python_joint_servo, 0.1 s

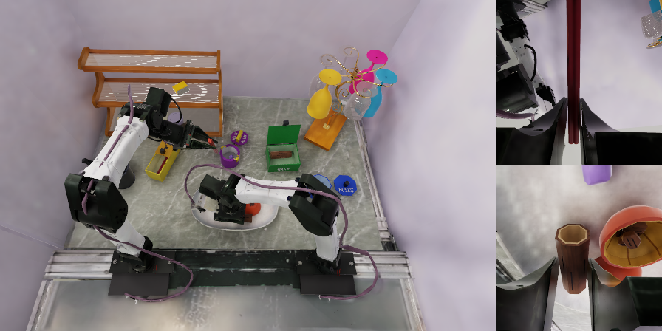R joints 64 112 76 -50 0 -21, 155 -8 29, 1 7 -100, 100 -9 0, 28. L joints -12 94 89 -67 56 -87, 294 82 289, -1 -85 -52, 92 -21 33, 11. Camera -156 5 976, 48 -4 -87, 0 -100 5
right.servo_j([1.125, 1.952, 1.326, -0.879, -0.005, -0.363])
right.gripper.move(0.028)
left.servo_j([-0.210, 1.642, 1.545, -1.176, 0.971, -1.516])
left.gripper.move(0.011)

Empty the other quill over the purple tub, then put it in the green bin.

right.servo_j([1.128, 1.950, 1.323, -0.878, 0.000, -0.370])
right.gripper.move(0.000)
left.servo_j([-0.039, 1.625, 1.538, -1.182, 0.982, -1.508])
left.gripper.move(0.000)
